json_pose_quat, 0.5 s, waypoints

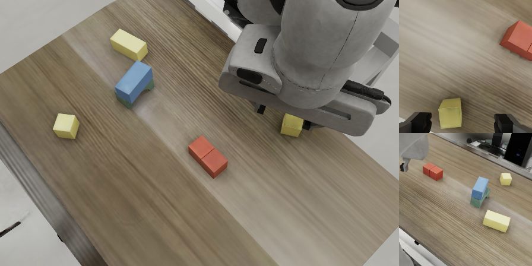R 199 200 71, -6 -6 -100, 45 -89 3, 59. Camera 470 323 558, -29 -34 -90, -75 66 -1
{"arm": {"position": [0.199, 0.200, 0.071], "rotation": [0.023, 0.972, 0.232, -0.035], "gripper": 0.059}}

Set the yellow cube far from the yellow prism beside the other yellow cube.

{"arm": {"position": [0.179, 0.205, 0.067], "rotation": [0.013, 0.961, 0.274, -0.015]}}
